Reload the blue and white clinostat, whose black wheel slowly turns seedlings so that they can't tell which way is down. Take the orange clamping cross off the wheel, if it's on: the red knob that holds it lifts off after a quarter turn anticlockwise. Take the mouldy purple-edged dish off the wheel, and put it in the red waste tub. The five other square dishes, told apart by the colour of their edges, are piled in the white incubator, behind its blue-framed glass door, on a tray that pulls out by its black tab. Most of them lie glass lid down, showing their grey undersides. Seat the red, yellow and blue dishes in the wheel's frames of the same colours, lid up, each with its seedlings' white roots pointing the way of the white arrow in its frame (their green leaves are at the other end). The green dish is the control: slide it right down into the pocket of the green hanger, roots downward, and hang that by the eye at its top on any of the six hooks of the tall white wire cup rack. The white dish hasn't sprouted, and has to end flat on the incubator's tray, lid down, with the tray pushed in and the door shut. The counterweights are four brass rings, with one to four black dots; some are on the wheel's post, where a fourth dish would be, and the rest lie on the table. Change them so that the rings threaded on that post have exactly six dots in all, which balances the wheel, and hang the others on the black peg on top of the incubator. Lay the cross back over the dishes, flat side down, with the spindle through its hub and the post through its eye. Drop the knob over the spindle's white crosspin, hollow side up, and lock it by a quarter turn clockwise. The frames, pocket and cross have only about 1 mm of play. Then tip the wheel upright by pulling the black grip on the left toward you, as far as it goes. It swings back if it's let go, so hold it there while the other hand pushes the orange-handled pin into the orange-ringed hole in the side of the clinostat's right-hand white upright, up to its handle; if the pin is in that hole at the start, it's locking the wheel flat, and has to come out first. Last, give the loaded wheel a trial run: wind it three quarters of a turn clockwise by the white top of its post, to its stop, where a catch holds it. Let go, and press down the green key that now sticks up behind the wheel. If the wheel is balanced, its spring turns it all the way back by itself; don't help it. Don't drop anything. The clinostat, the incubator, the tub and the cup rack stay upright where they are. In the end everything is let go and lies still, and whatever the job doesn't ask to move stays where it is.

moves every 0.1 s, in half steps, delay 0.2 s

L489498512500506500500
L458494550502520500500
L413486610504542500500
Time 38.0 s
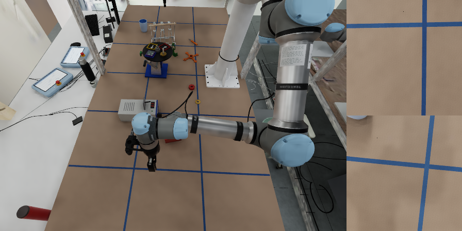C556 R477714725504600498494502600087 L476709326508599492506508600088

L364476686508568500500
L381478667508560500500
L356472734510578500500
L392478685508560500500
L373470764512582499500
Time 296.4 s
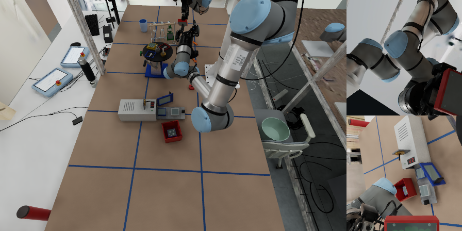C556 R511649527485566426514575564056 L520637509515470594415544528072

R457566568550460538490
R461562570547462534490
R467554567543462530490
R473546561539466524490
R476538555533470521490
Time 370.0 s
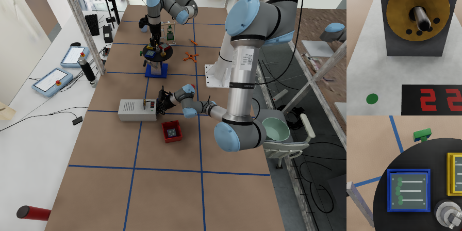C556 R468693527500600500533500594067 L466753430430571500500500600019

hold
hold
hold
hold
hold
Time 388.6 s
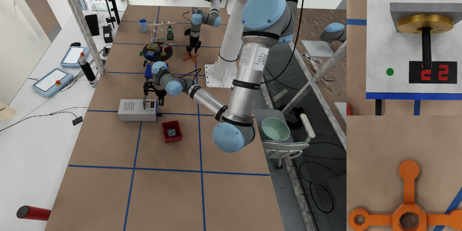C556 R541750585500600500586500551062 L479733429500600500500500600000

R489530516
R492530510
R494528506
R496528504
R496526504
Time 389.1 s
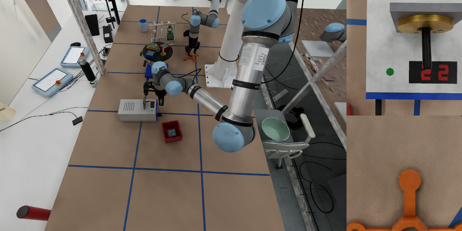C556 R539754587500600500586500551062 L479733429500600500500500600000

R498524502
R498522502
R500516500
R500512500
R500508498
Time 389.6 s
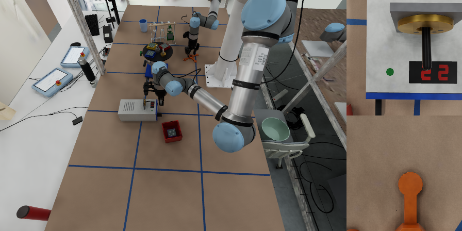C556 R539757588500600500586500551062 L479733429500600500500500600000

R500504498
R498504498500500500460
R498502498500500500460
R498502498500500500460
hold
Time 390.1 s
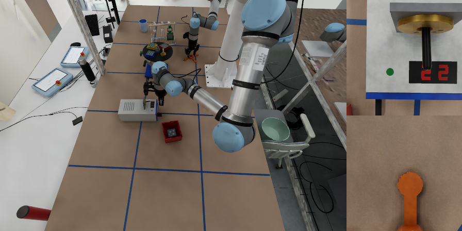C556 R539758588500600500586500551062 L479733429500600500500500600000

R500500500500500500460
R500500502500500500460
R500500502500500500460
R500500502500500500460
hold
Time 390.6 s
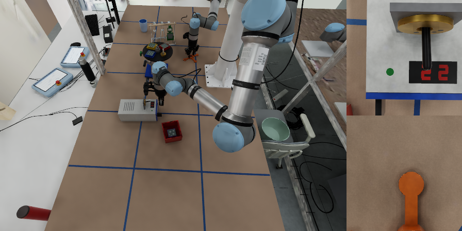C556 R539758587500600500586500551044 L479733429500600500500500600000

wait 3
R500488502
R500476502
R500464502
R498462500
R498470500
R500480500
R500488500
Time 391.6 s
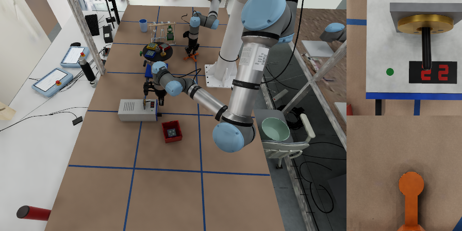C556 R539755588500600500586500551044 L479733429500600500500500600000

R500494500
R500496500
hold
hold
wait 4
R496498496500498500490
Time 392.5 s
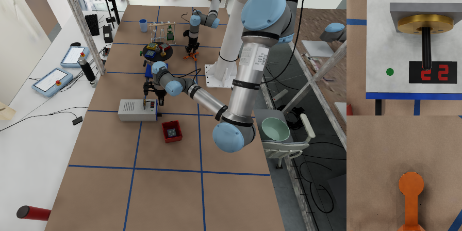C556 R539753588500600500586500551044 L479733429500600500500500600000

R488488489500492500490
R475474475498484500490
R460454458498476500490
R444432442498466498490
R429410431498456498490
R419388421496446498490
R408368416496440498490
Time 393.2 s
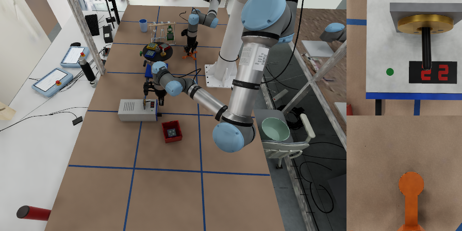C556 R533747583500600500580500561044 L479733429500600500500500600000

R404350414494434500490
R402334416494430500490
R405322420492428502490
R409312428492428502490
R417308435492430502490
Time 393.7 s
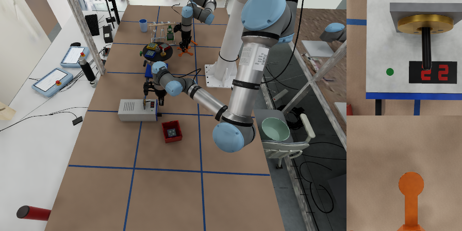C556 R519726570501600498555501583044 L479733429500600500500500600000

R426312445492432502490
R438320453492436502490
R448334462492442504490
R461354470492450504490
R471380477494458504490
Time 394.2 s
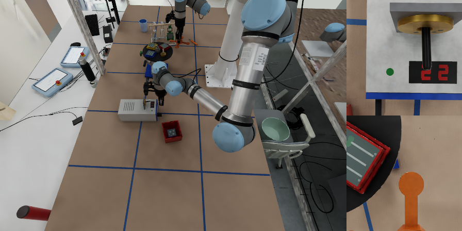C556 R508699562501600494523505597044 L479733429500600500500500600000

R479410483496470502490
R488442489498480502490
R494466492498488500490
R496482496
R498490496
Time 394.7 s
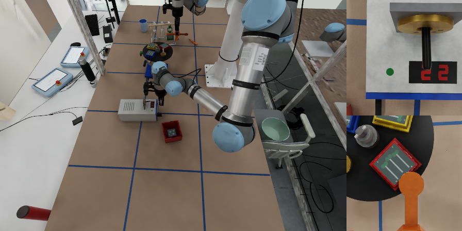C556 R504684559501600492506508600044 L479733429500600500500500600000

R498494498
R500496498
hold
hold
hold
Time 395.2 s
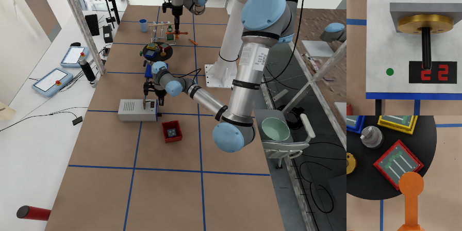C556 R504683559501600492504508600044 L479733429500600500500500600000

hold
R494502496500498502490
R482508489502490502490
R461514478502478504490
R436522465504464504490
R412526454506450506490
R392530445506438506490
R377532439508428506490
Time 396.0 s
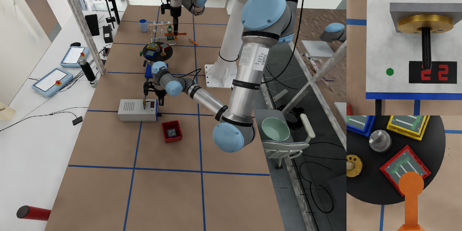C556 R499685556501600493493507600044 L479733429500600500500500600000

R371532439508424504490
R369530441508422504490
R376526447508426502490
R386522455508432502490
R404518464506442502490
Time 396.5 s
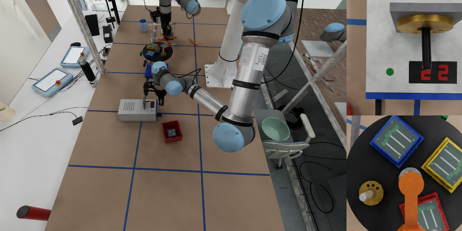C556 R480689547500600497457503590044 L479733429500600500500500600000

R427514475504456502490
R453510484502472500490
R472506491502484500490
R486504495502492500490
R492502498
